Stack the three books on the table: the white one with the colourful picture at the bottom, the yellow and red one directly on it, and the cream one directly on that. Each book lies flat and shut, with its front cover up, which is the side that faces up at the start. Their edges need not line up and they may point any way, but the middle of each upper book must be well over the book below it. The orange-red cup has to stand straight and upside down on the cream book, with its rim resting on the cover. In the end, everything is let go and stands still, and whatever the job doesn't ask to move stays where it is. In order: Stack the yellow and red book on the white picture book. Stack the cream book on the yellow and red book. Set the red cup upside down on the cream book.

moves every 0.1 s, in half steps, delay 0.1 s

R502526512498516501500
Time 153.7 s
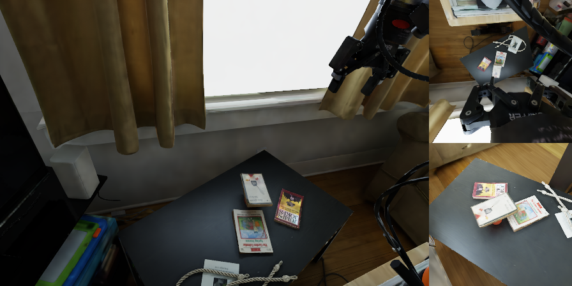C538 R569553361486599504404487476087e611479243

R505554522495530504500
R507578536493542504500
R509594543494546506500
R506584540494540506500
R506584540494540506500
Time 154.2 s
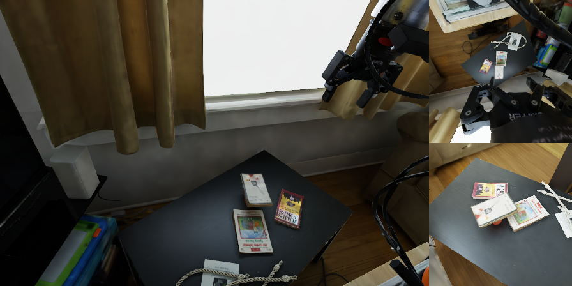C538 R570563364485599504401485493087e609477246

R505584543495540506500
R504580541495540504500
R505584543495540504492
R505588544493540504492
R505588544495538504494
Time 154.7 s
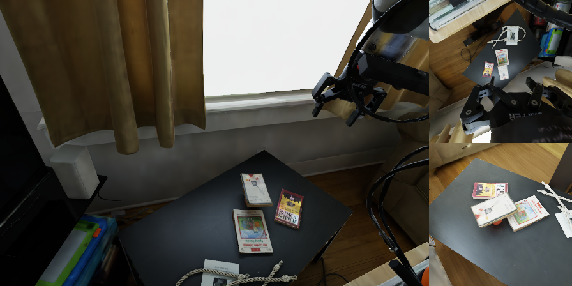C538 R572577370483598504403482515082e605473256

R505594544493540504496
R504596547493540504495
R504596547493540504495
R506598546495540504495
R506600548494540502500
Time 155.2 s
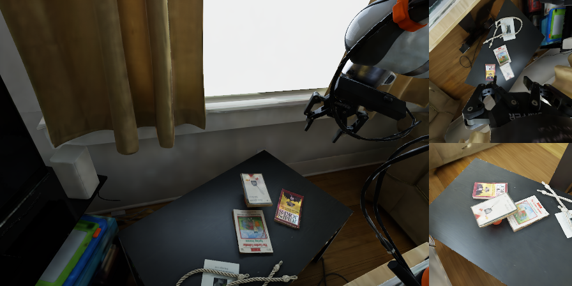C538 R573593377481598504409481537074e601470272

R506600548492540502500
R505600551493540504495
R502600556493540504495
R501600558493538504500
R498574549494528502500
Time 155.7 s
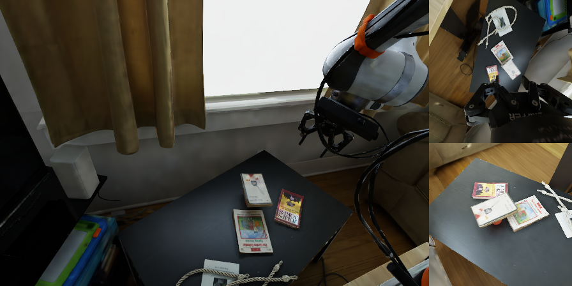C538 R574610383479598505421480557064e596471290

R496576549496528501495
R495578552496532501495
R495588554495536504500
R495572545496528501500
R498578549496528501495
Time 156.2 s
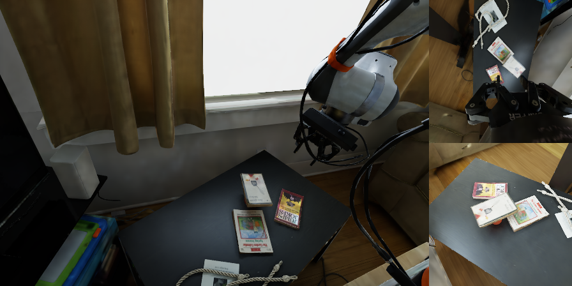C538 R575624388479598505432482571059e592475307

R497584551497530503495
R498592555495534504500
R500576548497526503500
R503582549497528503500
R504584553497530503500
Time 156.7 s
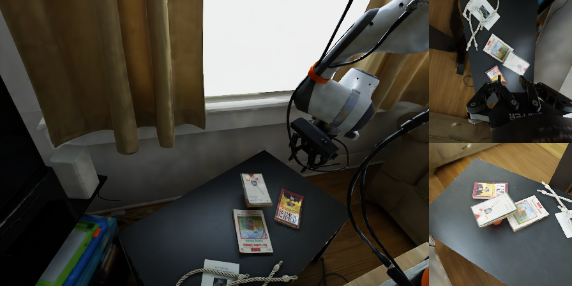C538 R575637394478597505445484582054e588483322

R502592556497534503500
R502576547497528503500
R501580550497530503494
R501584552497532503494
R500592556497536505495
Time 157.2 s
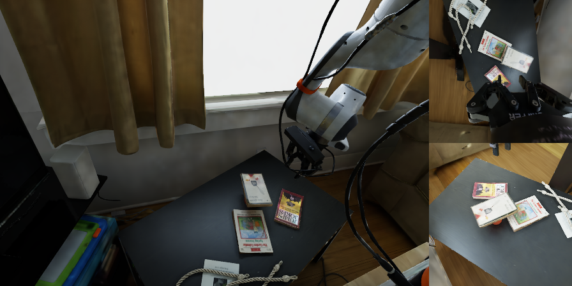C538 R575650400477597505459486590051e587493334

R500576548497530503500
R501580550497530503500
R502584554497534503500
R501592558497538505500
R500574548499530504500
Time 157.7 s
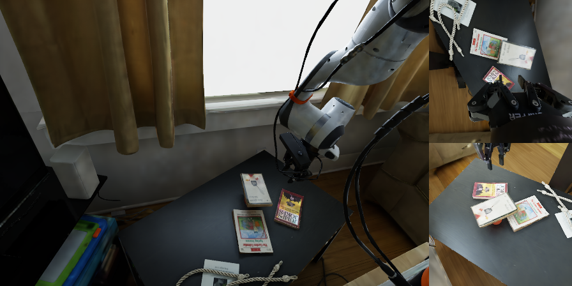C538 R576664406476597506475488596048e587504345

R502580547497532505500
R503582551497534505500
R502588556497538505500
R504596560495540506500
R502600562495542506500
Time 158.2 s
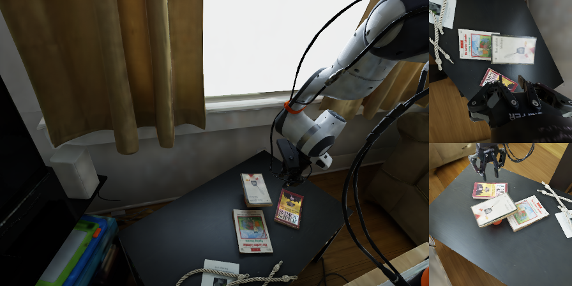C538 R576679412475597507495492600048e587519353

R503598564495542506500
R505600563496544507500
R507602563496546507500
R507590556496540507500
R505592551494544508500
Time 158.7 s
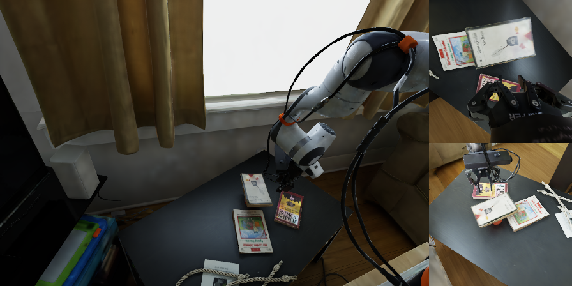C538 R577694419474596509517495598048e587534358

R502596547493548511500
R497572539495538510500
R496570526494522508500
R493566517494510506500
R494548514495506504500
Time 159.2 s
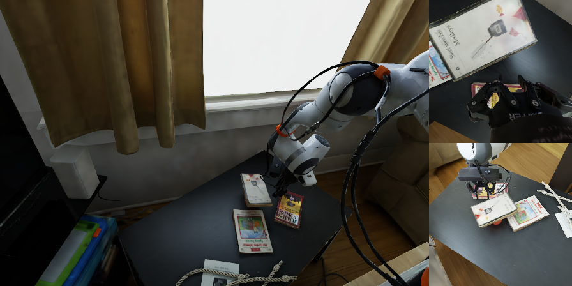C538 R578708423473596510536500593048e587549360

R497542511494504502500
R496538507
R497534505494500502500
R497530505
R499526504
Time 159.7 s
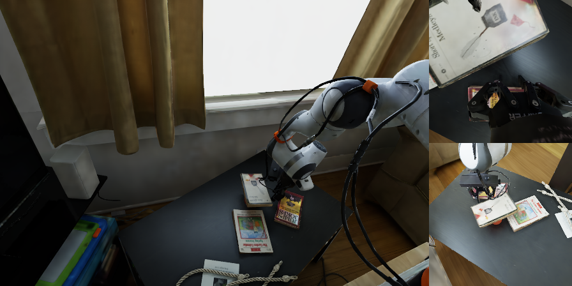C538 R577714423473596508538503593048e586556360

R500520506
R498516507
R498514507495500504500
R498512507
R500512506
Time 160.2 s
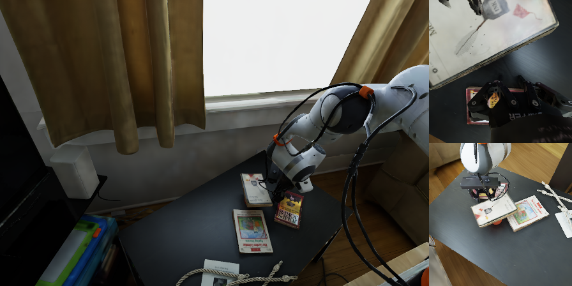C538 R577717423472596507537504593048e586559359

R500512506
R499514504
R500500500500500500500
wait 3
R500486500504502499500
R500472500510504497500
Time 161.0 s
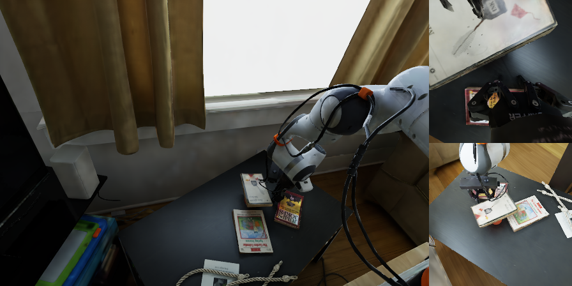C538 R577717424472596507537504593048e586559359

R503474497510504497500
R505476490508504500500
R512478484
R517478480
R528480483500510500500
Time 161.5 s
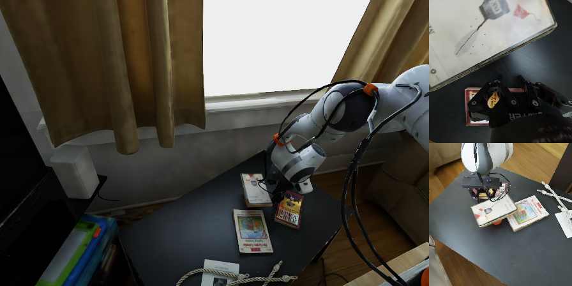C538 R578717423474596512538499592048e588558360

R537478484498518499500
R545480488497524497500
R549480489494528495500
R555480487494534494500
R560482486494540494500
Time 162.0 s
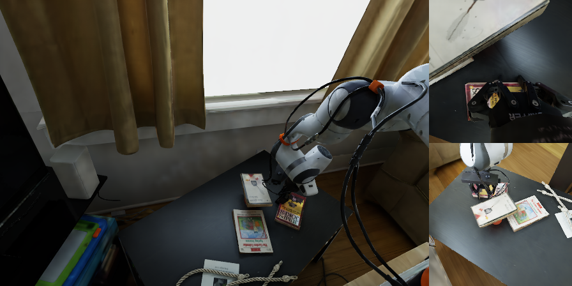C538 R585717422476596513547500588048e590557360

R561482481493542492500
R563482479493544492500
R561482475493544492500
R560482471493544492500
R557482468493546492500
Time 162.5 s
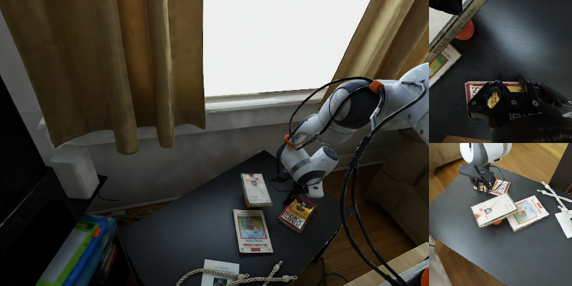C538 R596717419484598515567500574048e591556360

R555482467491546492500
R553480463491546492500
R553480463491546492500
R552480459491546492500
R550480458492546494500
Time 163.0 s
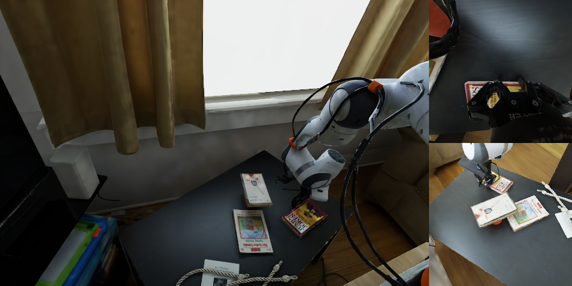C538 R606717414492599513584500554048e591556360

R547480454492546494500
R546480452492546494500
R541478450491548497500
R539478448491548499500
R532480446490548501500
